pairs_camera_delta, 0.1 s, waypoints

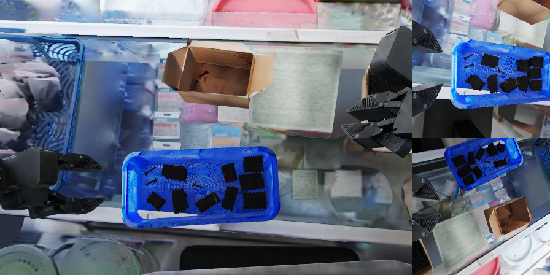R 213 -22 674, -36 4 93, 45 -87 21, 20. L -191 82 816, 60 12 79, 8 98 -21, 47. Camera 860, -13 -21 -97

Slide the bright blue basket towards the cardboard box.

R: position x=-2 y=-2 z=+1 rotation rx=+0.2 ry=+0.1 rz=+0.1 grip=+1 | L: position x=+1 y=+1 z=+2 rotation rx=-0.3 ry=+0.2 rz=+0.9 grip=-1
